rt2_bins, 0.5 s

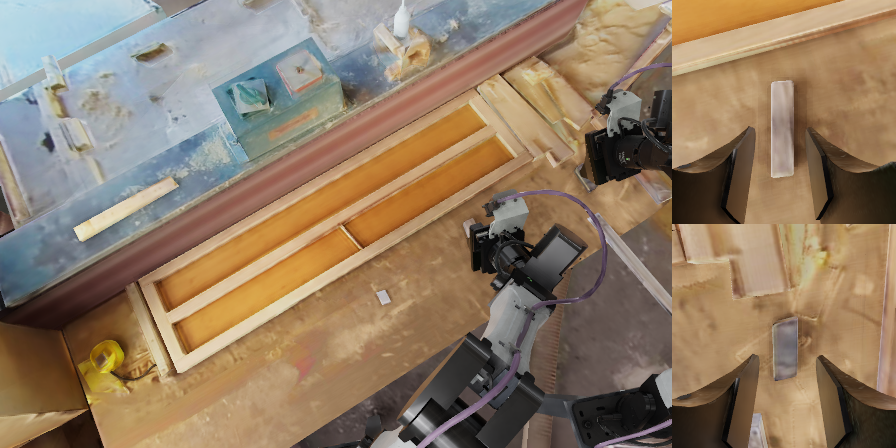R 456 -319 52, 54 11 -83, 19 -98 -1, 46. L 354 -55 53, 82 8 -57, 9 -100 -1, 41. Camera 135 205 899, 34 1 -94, -18 -98 -8

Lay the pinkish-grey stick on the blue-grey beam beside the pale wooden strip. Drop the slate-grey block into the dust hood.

0 127 129 114 128 128 128 120 129 127 115 128 128 126 131
